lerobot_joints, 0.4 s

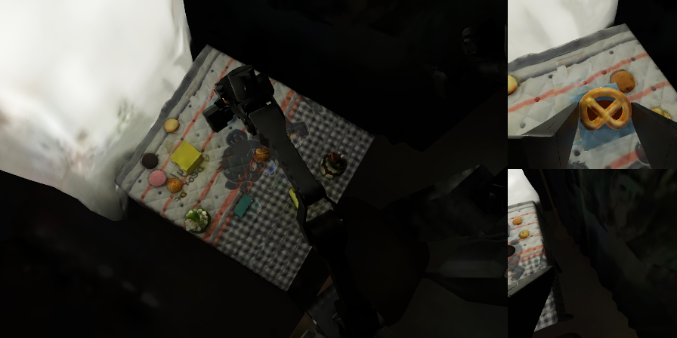R joints 1 70 75 -44 0 0, 355 -244 285, 77 1 -63, 2 -100 0, 86. L joints -12 143 131 -35 -6 -7, 634 134 94, 68 -4 -74, -5 -100 0, 43. Camera 266 352 1026, 18 -15 -97, -63 -78 0
{"right_j1.pos": 0.8, "right_j2.pos": 70.1, "right_j3.pos": 75.0, "right_j4.pos": -44.1, "right_j5.pos": -0.3, "right_j6.pos": -0.2, "right_grip.pos": 100, "left_j1.pos": -11.8, "left_j2.pos": 143.2, "left_j3.pos": 130.7, "left_j4.pos": -35.1, "left_j5.pos": -5.9, "left_j6.pos": -6.6, "left_grip.pos": 50}

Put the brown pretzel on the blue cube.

{"right_j1.pos": 0.8, "right_j2.pos": 70.1, "right_j3.pos": 75.0, "right_j4.pos": -44.1, "right_j5.pos": -0.3, "right_j6.pos": -0.2, "right_grip.pos": 100, "left_j1.pos": -11.9, "left_j2.pos": 143.4, "left_j3.pos": 127.5, "left_j4.pos": -31.7, "left_j5.pos": -6.4, "left_j6.pos": -7.1, "left_grip.pos": 42}
